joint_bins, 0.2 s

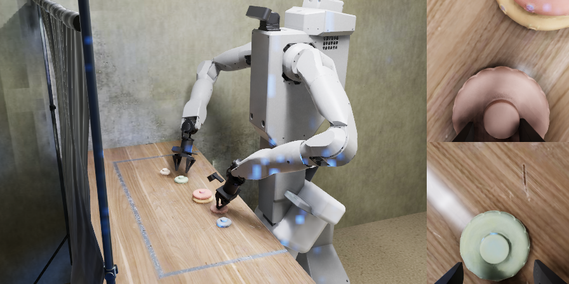R joints -48 -64 92 112 -69 -36 -14, 441 -189 57, 31 31 -90, 71 -70 0, 51. L joints 32 63 -80 -116 51 38 -7, 371 165 31, 26 -36 -90, -82 -58 -1, 33. Camera 951 1708 915, -31 -89 -34, -94 33 0

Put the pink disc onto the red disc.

128 128 128 128 128 128 128 148 128 128 128 127 129 129 128 168
